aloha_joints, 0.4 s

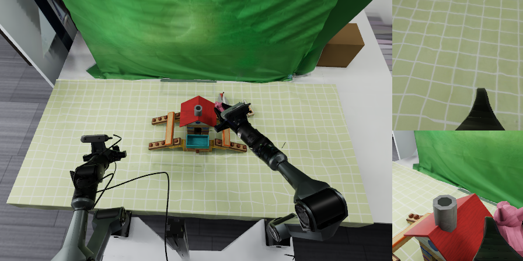R joints 25 85 -47 -29 -23 23, 392 -68 237, 77 58 -27, 61 -79 4, 28. L joints 8 48 -30 0 33 1, 238 338 159, 66 10 -74, 16 -99 1, 44. Camera -83 -6 977, 45 3 -89, 5 -100 0
[0.142, 0.844, -0.519, 0.000, 0.569, 0.014, 0.44, 0.441, 1.487, -0.825, -0.506, -0.402, 0.396, 0.28]

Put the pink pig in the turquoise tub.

[0.142, 0.844, -0.519, 0.000, 0.569, 0.014, 0.45, 0.571, 1.403, -0.757, -1.166, -0.436, 0.908, 0.00]
